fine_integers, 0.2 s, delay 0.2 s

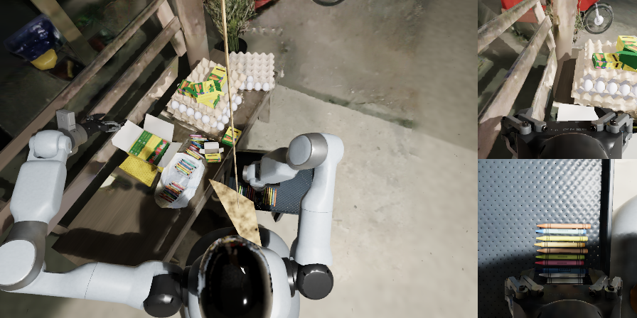R 378 -142 -53, 2 -9 -100, -97 24 -5, 88. L 655 439 321, 74 -33 -58, -40 -92 2, 102. Camera 6 -18 1156, 43 -3 -90, -10 -99 -2
37770,-14201,-5343,19114,-24406,1390,8832,65474,43946,32125,25762,-5213,13148,10180

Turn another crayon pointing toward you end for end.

37882,-14090,-5428,19173,-24414,1365,8412,65474,43946,32125,25762,-5213,13148,10180
